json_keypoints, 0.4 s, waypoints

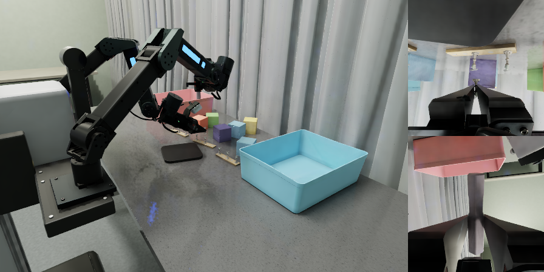R 530 90 236, 13 96 -24, -98 15 10, 20. L 500 15 64, 86 -21 -47, 19 98 -8, 5. Camera -80 -836 470, 52 76 -39, 82 -57 -1
{"right": {"points": [514.8, -25.7, 265.2, 549.6, 86.7, 234.0, 510.0, 92.8, 237.9]}, "left": {"points": [396.9, 39.5, 120.0, 502.4, 26.7, 63.0, 497.7, 2.7, 65.0]}}

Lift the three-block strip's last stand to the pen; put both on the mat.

{"right": {"points": [514.7, -25.7, 265.3, 539.6, 88.2, 235.0, 520.0, 91.3, 236.9]}, "left": {"points": [388.9, 93.5, 130.5, 499.0, 64.5, 91.3, 493.7, 45.7, 95.4]}}
